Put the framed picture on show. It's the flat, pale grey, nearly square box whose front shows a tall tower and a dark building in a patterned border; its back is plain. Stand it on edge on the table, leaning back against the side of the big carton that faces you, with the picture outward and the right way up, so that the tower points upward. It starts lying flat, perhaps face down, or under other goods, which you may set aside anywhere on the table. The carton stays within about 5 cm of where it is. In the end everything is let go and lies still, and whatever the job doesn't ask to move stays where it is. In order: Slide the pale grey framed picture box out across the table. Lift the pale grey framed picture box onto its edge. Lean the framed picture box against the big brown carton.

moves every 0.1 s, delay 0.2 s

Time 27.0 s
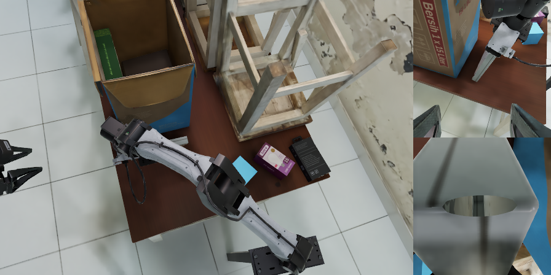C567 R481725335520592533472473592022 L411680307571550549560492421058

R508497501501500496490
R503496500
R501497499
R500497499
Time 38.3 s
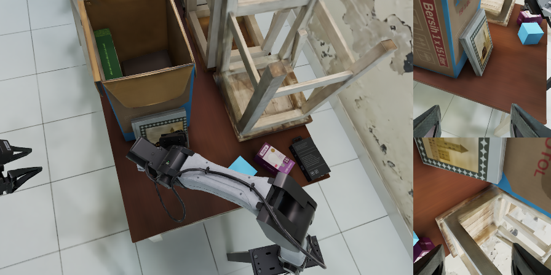C567 R500696331515570570478433571053 L411680307571550549560492421058

hold
hold
hold
hold
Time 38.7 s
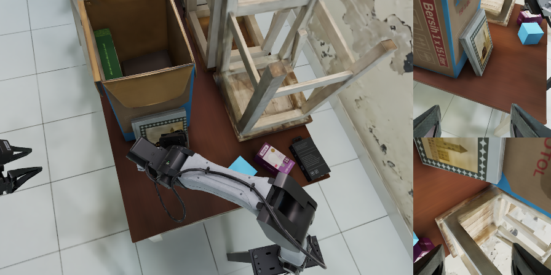C567 R500696331515570570478433571053 L411680307571550549560492421058

hold
hold
hold
hold
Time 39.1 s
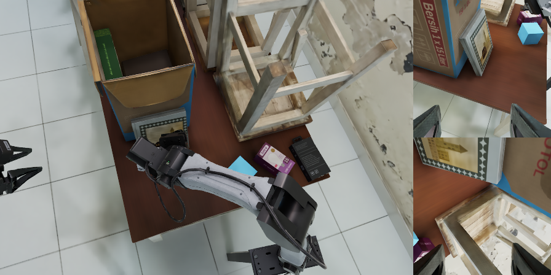C567 R500696331515570570478433571053 L411680307571550549560492421058

hold
hold
hold
hold
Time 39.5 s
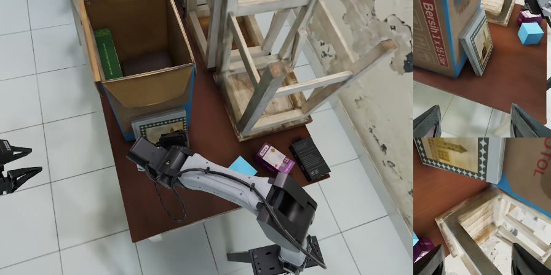C567 R500696331515570570478433571053 L411680307571550549560492421058

done
